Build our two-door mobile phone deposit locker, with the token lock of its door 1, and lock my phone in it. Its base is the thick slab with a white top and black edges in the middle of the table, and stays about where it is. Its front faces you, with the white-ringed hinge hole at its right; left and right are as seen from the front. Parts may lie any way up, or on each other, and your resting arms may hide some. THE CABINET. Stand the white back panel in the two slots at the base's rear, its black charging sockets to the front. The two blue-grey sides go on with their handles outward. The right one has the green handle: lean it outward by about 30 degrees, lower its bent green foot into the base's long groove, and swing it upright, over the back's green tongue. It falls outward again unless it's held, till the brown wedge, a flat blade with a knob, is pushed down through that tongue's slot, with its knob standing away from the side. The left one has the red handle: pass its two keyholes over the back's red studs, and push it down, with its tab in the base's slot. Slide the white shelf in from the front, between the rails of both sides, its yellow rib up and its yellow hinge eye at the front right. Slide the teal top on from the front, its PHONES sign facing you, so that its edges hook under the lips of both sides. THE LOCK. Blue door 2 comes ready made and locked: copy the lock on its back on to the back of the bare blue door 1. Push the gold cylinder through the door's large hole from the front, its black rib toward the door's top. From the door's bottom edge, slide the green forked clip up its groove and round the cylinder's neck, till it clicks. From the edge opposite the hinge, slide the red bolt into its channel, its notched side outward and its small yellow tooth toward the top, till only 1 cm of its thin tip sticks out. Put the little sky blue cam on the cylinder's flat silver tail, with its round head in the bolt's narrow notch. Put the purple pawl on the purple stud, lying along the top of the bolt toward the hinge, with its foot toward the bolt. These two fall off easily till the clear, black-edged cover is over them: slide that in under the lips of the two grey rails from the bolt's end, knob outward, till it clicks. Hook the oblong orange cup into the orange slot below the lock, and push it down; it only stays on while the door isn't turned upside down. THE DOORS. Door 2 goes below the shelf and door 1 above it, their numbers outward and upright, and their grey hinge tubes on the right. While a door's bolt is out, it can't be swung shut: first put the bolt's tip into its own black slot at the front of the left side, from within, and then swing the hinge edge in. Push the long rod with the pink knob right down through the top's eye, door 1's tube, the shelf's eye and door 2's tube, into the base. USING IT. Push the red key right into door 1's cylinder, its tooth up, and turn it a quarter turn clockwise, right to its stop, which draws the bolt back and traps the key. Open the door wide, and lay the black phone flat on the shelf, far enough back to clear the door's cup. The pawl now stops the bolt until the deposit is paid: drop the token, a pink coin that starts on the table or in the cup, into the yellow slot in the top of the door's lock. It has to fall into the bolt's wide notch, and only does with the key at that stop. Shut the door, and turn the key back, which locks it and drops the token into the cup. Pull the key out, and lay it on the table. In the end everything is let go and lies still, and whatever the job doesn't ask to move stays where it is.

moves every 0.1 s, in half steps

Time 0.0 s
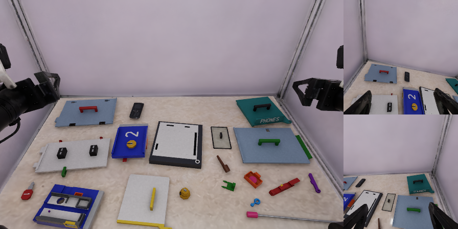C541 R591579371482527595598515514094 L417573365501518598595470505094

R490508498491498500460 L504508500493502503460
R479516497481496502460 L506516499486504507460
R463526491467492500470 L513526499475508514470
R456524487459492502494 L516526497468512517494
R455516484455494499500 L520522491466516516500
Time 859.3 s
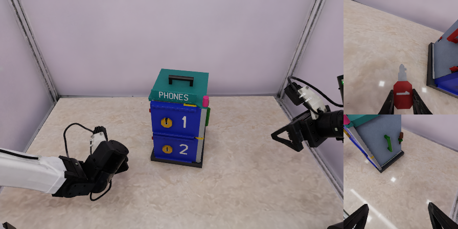C541 R574602354457567561581498558092 L451645367497553585595476519028

L468570531492494550490
L473564528494494543490
L482538524498496529490
L493528523503496516490
L501520522505496506490
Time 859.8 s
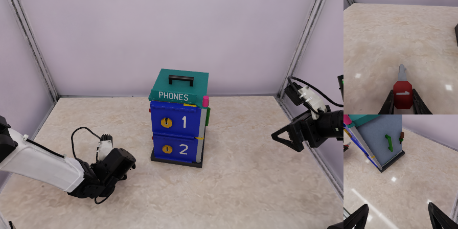C541 R574602354457567560581499559092 L446656369483556581598500520028

L503524521506496504490
L501522517
L501518517
L500516513
L499518512
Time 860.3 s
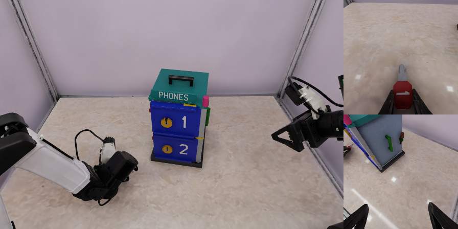C541 R574602354457567561581499559092 L447660370483554582598500520028

L498522510
L495524509
L494524507
L494520505
L491514504
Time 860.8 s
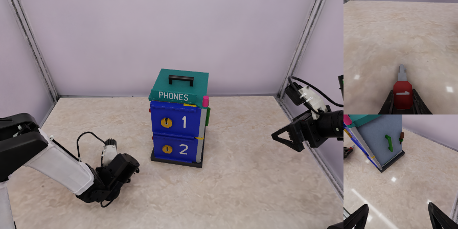C541 R574602354457567561581499559092 L448663371483554582598499520028

L491512504
L490510502
L488512503
L488512503
L490512502
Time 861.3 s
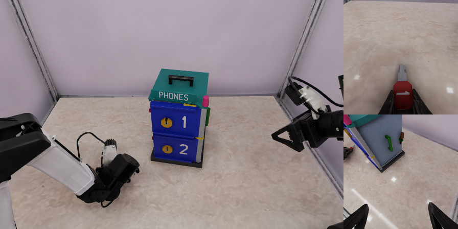C541 R574602354457567561581499559092 L447664371482554583598500521028

L494506501
hold
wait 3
L500500500
L500502500
hold
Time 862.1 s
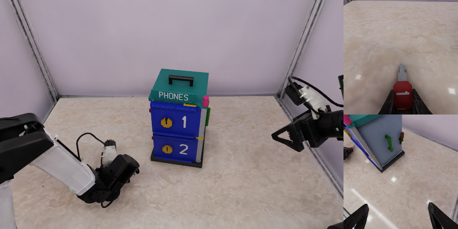C541 R574602354457567561581499559092 L447664372481553582598501522027

hold
L500502500500500500519
L499504498500500500519
L499504498500500500518
hold
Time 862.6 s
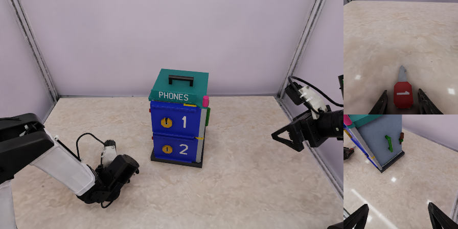C541 R574601354457567561581499559092 L447664372481553583598500522045

hold
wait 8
L502476495
L505452491499502498500
L504426485497504499540
L501402484497504499540
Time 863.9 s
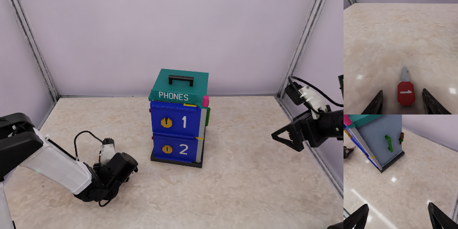C541 R574601354457567561581499559092 L445659371481553582598501522071

L492384477487512501534
L481378474476520505509
L470372465466534507506
L463374458458544509500
L456388448456552510500
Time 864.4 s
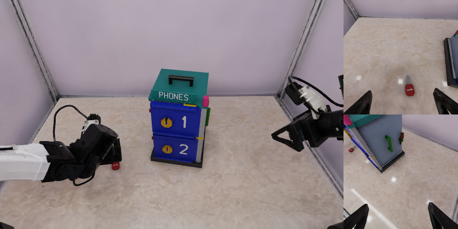C541 R574601354457567561581499559092 L440633368490559580599500513093

L460402439455560512500
L469414433460568510500
L474416430466572507500
L481418432475576503500
L490418432484578499500
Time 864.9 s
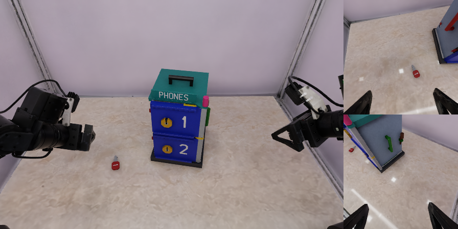C541 R574601354457567561581499559092 L429614362508570571599504485093

L499424436493578494500
L506430438499576494500
L516442444505568491500
L524452451507560490500
L530462461507548490500
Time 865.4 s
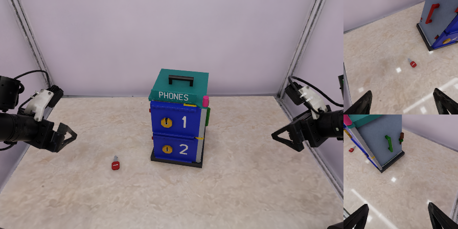C541 R574601354457567561581499559092 L423606356527571565591503458093

L533468471507536490500
L532468478507526490500
L527466483507520490500
L524466484507516490500
L523466487506514489500
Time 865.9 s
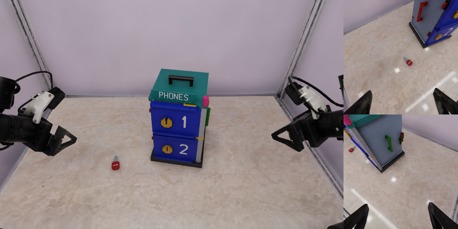C541 R574601354457567561581499559092 L425605355534571562586503449093

L519470489507510490500
L514480491503508492500
L508492494500504496500
L505500497
hold
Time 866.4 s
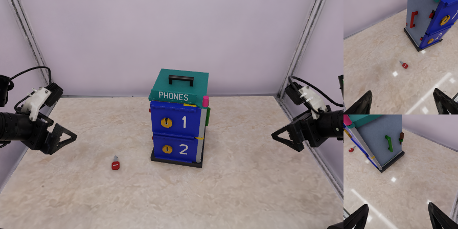C541 R574601354457567561581499559092 L427601353540568562584501446093

L499504503
L499504503
L499504503
L499504503
hold
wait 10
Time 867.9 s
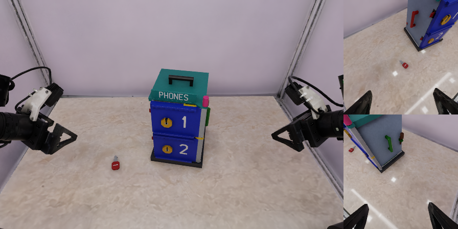C541 R574601354457567561581499559092 L427602353539568562584501446093

hold
hold
hold
hold
hold
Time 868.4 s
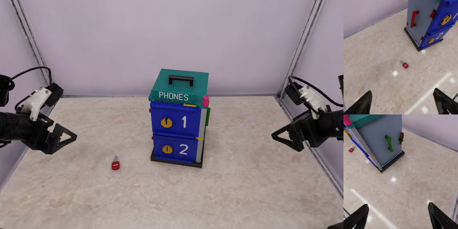C541 R574601354457567561581499559092 L427602353539568562584501446093

done
